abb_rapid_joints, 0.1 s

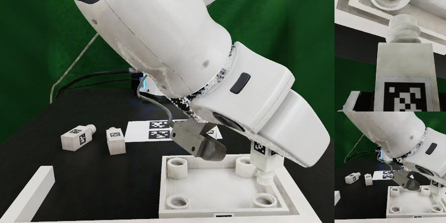R joints -17 45 20 -94 26 111 -88, 602 108 114, -34 62 -71, -89 -46 3, 30. Camera 991 -19 283, -95 1 -31, 2 100 -3
MoveAbsJ [-16.7,44.5,19.9,-93.8,26.3,111.0,-87.7], vmax, fine, tool0;
g_MoveTo 29.6;

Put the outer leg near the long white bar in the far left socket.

MoveAbsJ [-17.2,48.3,20.0,-89.4,25.2,108.8,-90.7], vmax, fine, tool0;
g_MoveTo 0.4;
